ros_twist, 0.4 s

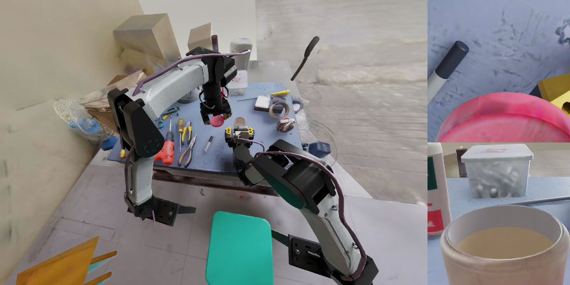R 416 20 56, 99 16 2, 16 -99 -1, 77. L 390 115 142, 1 0 -100, 50 -87 1, 61. Camera 60 -2 568, 45 21 -87, 23 -97 -12

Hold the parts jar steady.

right_twist: {linear: {x: 0.028, y: 0.005, z: 0.000}, angular: {x: 0.00, y: 0.00, z: 0.00}}
right_gripper: {position: 0.078}
left_twist: {linear: {x: 0.000, y: 0.000, z: -0.001}, angular: {x: 0.01, y: 0.00, z: 0.01}}
left_gripper: {position: 0.058}
